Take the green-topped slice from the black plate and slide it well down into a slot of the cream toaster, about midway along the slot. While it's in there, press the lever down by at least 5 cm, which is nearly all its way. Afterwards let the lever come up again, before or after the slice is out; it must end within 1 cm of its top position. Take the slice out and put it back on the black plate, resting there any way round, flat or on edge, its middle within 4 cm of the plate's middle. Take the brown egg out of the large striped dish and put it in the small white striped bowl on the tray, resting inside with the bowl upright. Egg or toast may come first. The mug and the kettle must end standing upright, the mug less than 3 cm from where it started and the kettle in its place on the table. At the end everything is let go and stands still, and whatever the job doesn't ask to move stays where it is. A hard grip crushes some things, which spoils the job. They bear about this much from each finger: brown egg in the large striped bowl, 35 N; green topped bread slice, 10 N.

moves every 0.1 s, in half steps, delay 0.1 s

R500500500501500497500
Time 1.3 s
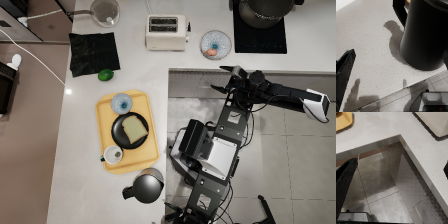C580 R556708333415533541544504590101 L488715179415540535539502592101

R496500502503500492500
R495500504504498485500
R493502508506500475500
R490504507508498468500
R487508515509500461500
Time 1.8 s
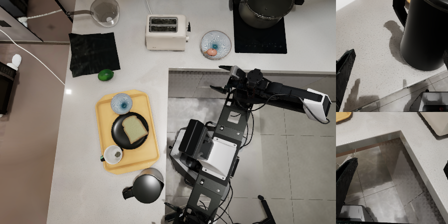C580 R554708332418541539542497591101 L488715179415540535539502592101

R487512519506498456500
R485514524502498451500
R481516526497496449500
R480520533494496448500
R480524539488496448500
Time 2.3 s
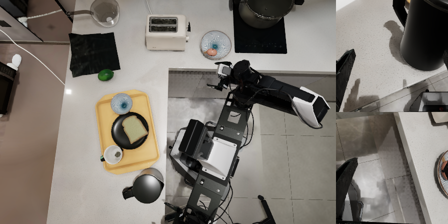C580 R551710337436566539533478592101 L488715179415540535539502592101

R483528545482494451500
R490530561480502454500
R494534566473502459500
R497536567469500466500
R506536576468504473500
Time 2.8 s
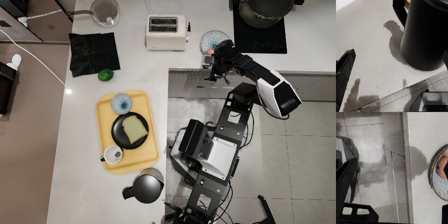C580 R547715347460589524517482597101 L488715179415540535539502592101

R509538579465506481500
R517538582464508488500
R526540583466508493500
R535538583469512499500
R540538579471514504500
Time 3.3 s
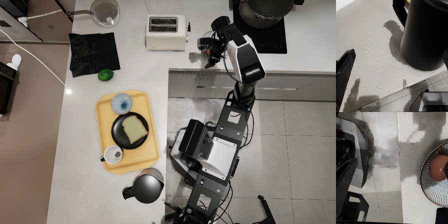C580 R549721364470595501517505599101 L488715179415540535539502592101

R544536574475514509500
R547534566480514509500
R547530560483514510500
R542526549487512510500
R538524540489510509500
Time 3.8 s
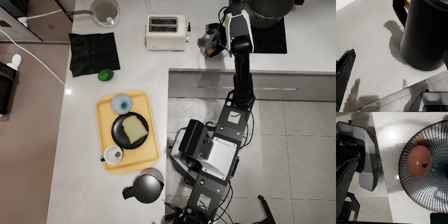C580 R558726379461592489523521595101 L488715179415540535539502592101

R530518528492508506500
R522512519495504504500
R510508509
R505504502
R503502501
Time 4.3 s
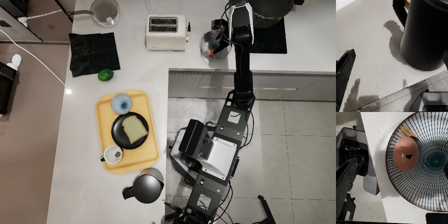C580 R563729384457589486526527592101 L488715179415540535539502592101

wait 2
R504530500502494499494
R507550501502490499494
R507558497497490499487
R504540494496494500487
R497532493496496500487
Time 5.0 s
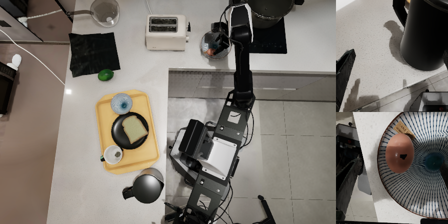C580 R564736385457589486523526594089 L488715179415540535539502592101

R492530493497498499487
R490530491499498498487
R491526491499498498487
R492520493497498499487
R493518494498498501490
